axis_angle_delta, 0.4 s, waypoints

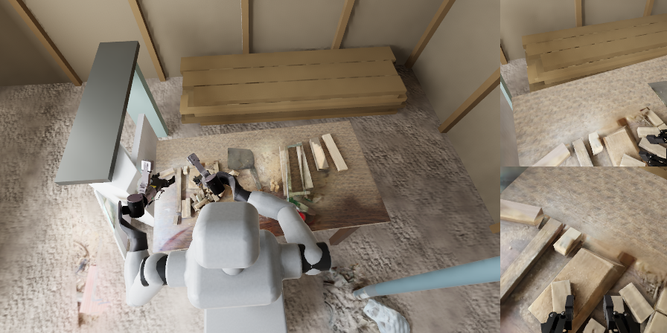R 514 184 68, 58 41 -71, 59 -81 1, 32. L 466 327 168, 79 -23 -57, -28 -96 0, 71. Camera -127 -40 1279, 49 -3 -87, -8 -100 -1

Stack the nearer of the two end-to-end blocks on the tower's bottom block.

right position: 0.9 -7.9 -1.6; rotation: 0.03 0.02 -1.00 27.4; gripper: 3.1
